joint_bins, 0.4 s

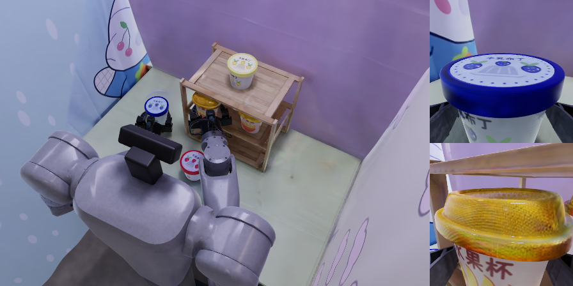R joints -88 -90 58 -96 1 13 0, 494 111 210, 84 53 -11, 53 -85 0, 72. L joints 90 -62 -61 -72 -34 -22 37, 501 338 37, 92 37 -14, 38 -93 0, 82. Camera -184 -242 1107, 51 24 -83, 43 -90 0

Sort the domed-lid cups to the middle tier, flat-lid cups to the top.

144 120 131 150 129 124 128 210 128 128 128 128 129 128 129 216
